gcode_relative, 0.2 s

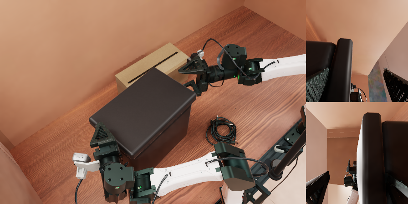R 370 176 362, 45 89 -3, -4 -1 -100, 91. L 366 495 368, 90 -43 2, 2 8 100, 91. Camera -32 650 1090, 44 -38 -81, -65 -76 0

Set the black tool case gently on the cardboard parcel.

T1 G91 G1 X12.0 Y-5.0 Z24.6 A-1.0 B1.2 C0.1 S91.2
T2 G91 G1 X8.3 Y-7.9 Z33.1 A-0.1 B0.3 C-0.7 S91.2
